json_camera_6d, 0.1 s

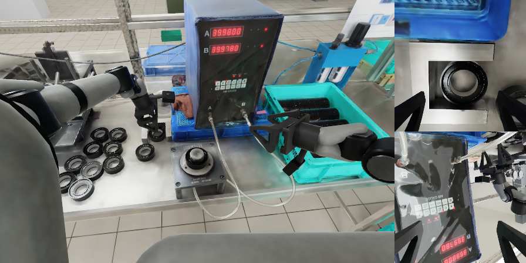R 170 -19 503, -65 -29 70, -75 37 -54, 79. L -158 -34 728, 25 65 72, 15 71 -69, 76. Base. Camera 564, 0 -70 -71
{"right": {"position": [0.170, -0.019, 0.503], "rotation": [0.104, 0.884, 0.455, -0.753, 0.369, -0.544], "gripper": 0.079}, "left": {"position": [-0.158, -0.034, 0.728], "rotation": [0.957, -0.280, -0.079, 0.150, 0.709, -0.689], "gripper": 0.076}, "base": [0.000, 0.000, 0.000]}

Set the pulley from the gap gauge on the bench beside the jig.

{"right": {"position": [0.170, -0.019, 0.503], "rotation": [0.104, 0.884, 0.455, -0.753, 0.369, -0.544], "gripper": 0.080}, "left": {"position": [-0.160, -0.019, 0.742], "rotation": [0.957, -0.280, -0.076, 0.153, 0.708, -0.690], "gripper": 0.075}, "base": [0.000, 0.000, 0.000]}
